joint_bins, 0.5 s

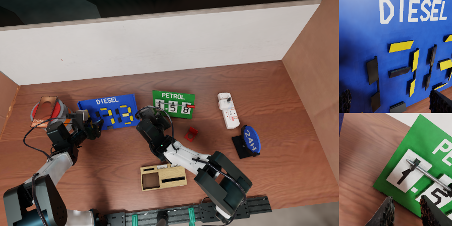R joints 43 104 58 10 38 -7, 415 -15 135, 89 -2 -46, 22 -86 46, 26. L joints 15 95 43 17 39 8, 425 271 118, 79 -41 -46, -34 -91 24, 70. Camera 49 -50 878, 45 -3 -89, -10 -99 -2

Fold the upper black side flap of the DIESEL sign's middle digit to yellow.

148 152 170 97 133 206 69 128 129 128 128 128 129 187
